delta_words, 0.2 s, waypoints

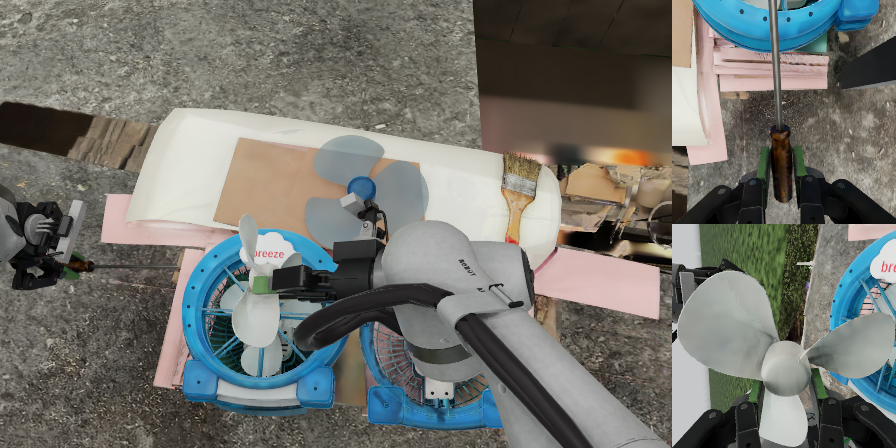R -87 894 293, -89 44 11, 45 89 10, 39. L -397 977 357, 30 95 -3, -12 0 -99, 19. Camera 1261, 0 92 40, 100 0 0

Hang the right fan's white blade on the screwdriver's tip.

R left 18 down 6 away 16 tipleft 4 close 39 L right 0 close 19
